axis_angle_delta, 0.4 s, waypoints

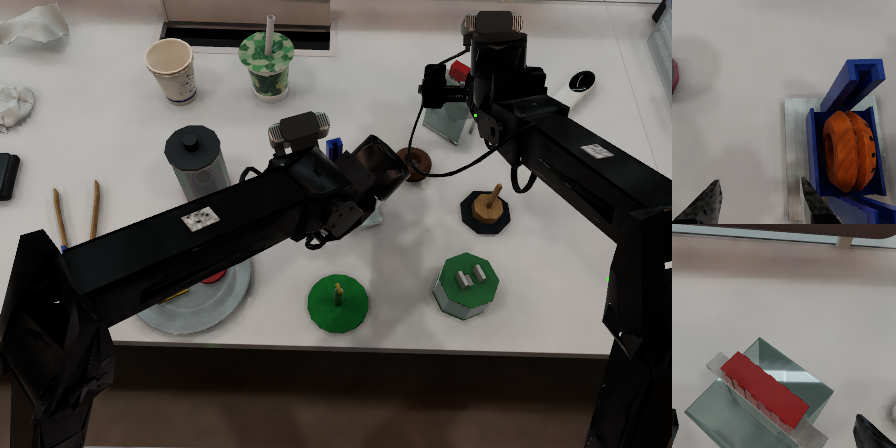R 576 -218 139, 83 -6 -55, -5 -100 4, 87. L 393 27 111, 62 21 -76, 32 -95 1, 40. Camera 8 -6 737, 47 -1 -88, 1 -100 2

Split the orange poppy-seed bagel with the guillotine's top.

right position: 0.0 -1.7 1.1; rotation: -0.01 0.08 1.00 30.8; gripper: 8.8
left position: 0.0 0.0 0.0; rotation: -0.70 0.68 -0.21 0.1; gripper: 4.0
